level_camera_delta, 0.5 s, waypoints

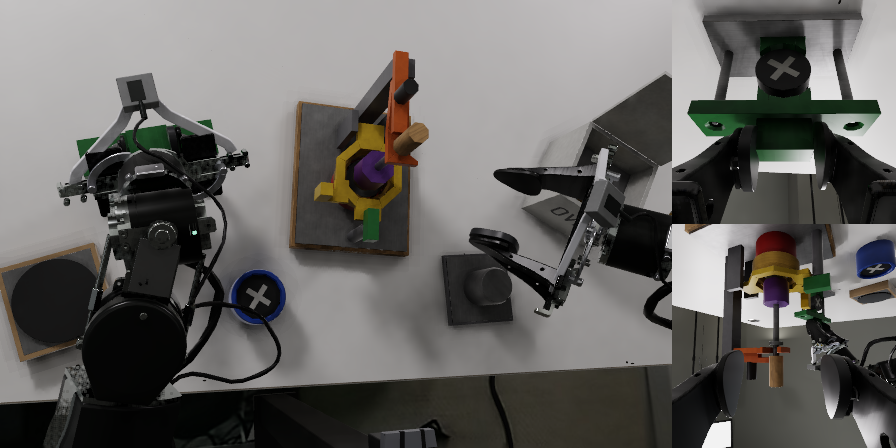R 287 510 121, -78 49 39, -44 -1 -90, 64. L -41 604 186, -16 80 58, -97 -1 -25, 40. Camera 707, 24 95 18, 97 -25 0

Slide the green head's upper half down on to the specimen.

R500500500500500500501 L503514498499500499484
